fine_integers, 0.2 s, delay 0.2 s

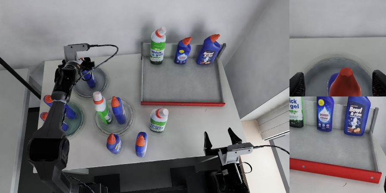R 175 -292 168, 98 5 -21, 6 -100 4, 94. L 531 259 197, 72 3 -70, 4 -100 0, 65. Camera 18 12 974, 39 -3 -92, -8 -100 0
17499,-29161,16772,-24317,-1143,-19739,9380,53082,25927,19727,-28789,-556,-12209,6505

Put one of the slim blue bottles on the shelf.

17500,-29164,16776,-24318,-1149,-19745,9380,52254,25605,16088,-28704,-1860,-11469,6591
